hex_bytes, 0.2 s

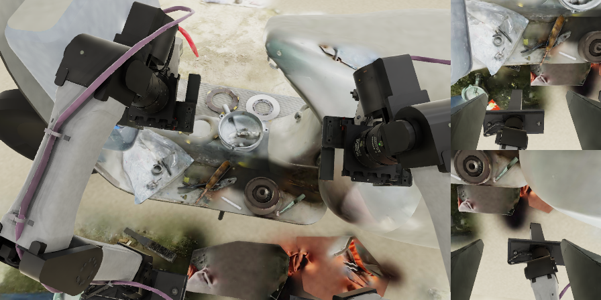R 219 510 280, 4 90 44, 99 0 -10, 87. L -116 498 383, 8 86 50, 99 -1 -15, 87. Camera 811, 0 84 55, 100 0 0

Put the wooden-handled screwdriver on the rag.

81476884C86E7CB6FF00073773E6F48158C47C0000
